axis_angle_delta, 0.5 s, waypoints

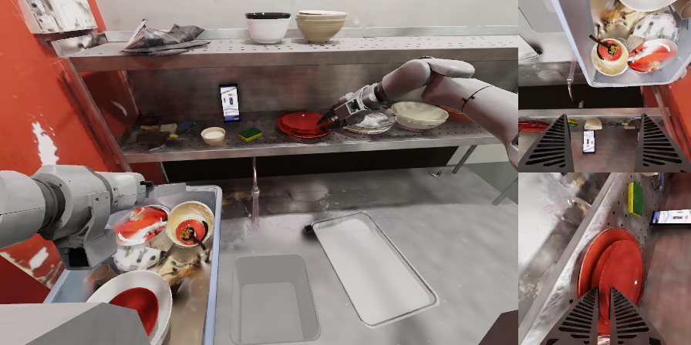R 641 -218 485, 57 44 -69, 55 43 72, 17. L 240 261 529, 78 -3 -62, 1 100 -3, 119. Base. Head 0 39. Camera -105 24 852, 78 0 -63, 0 -100 0

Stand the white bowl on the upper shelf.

right position: -5.1 -2.2 2.9; rotation: -0.31 0.51 0.80 2.7; gripper: 1.8
left position: 0.0 0.0 0.0; gripper: 12.0
base: 0.0 0.0 0.0
